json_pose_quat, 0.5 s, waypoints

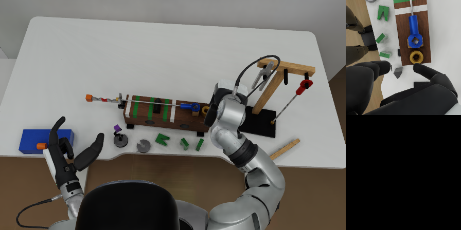R 350 -183 155, 2 20 -98, 96 -27 -4, 36, tips -10 84 194, -12 137 196, -17 98 120, -37 101 116, -58 102 120. L 309 198 136, 92 -39 0, 39 91 15, 102, tips -6 42 204, -4 162 209, 5 92 125, 26 97 121, 46 101 126. Camera -22 -13 868, 45 -7 -89, -5 -100 5
{"right": {"position": [0.350, -0.183, 0.155], "rotation": [0.075, -0.794, -0.599, -0.069], "gripper": 0.036, "thumb": [-0.010, 0.084, 0.194], "index": [-0.012, 0.137, 0.196], "middle": [-0.017, 0.098, 0.120], "ring": [-0.037, 0.101, 0.116], "little": [-0.058, 0.102, 0.120]}, "left": {"position": [0.309, 0.198, 0.136], "rotation": [0.703, 0.194, 0.679, -0.089], "gripper": 0.102, "thumb": [-0.006, 0.042, 0.204], "index": [-0.004, 0.162, 0.209], "middle": [0.005, 0.092, 0.125], "ring": [0.026, 0.097, 0.121], "little": [0.046, 0.101, 0.126]}}

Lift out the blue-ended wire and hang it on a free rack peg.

{"right": {"position": [0.382, -0.141, 0.153], "rotation": [0.052, -0.765, -0.642, 0.021], "gripper": 0.032}}
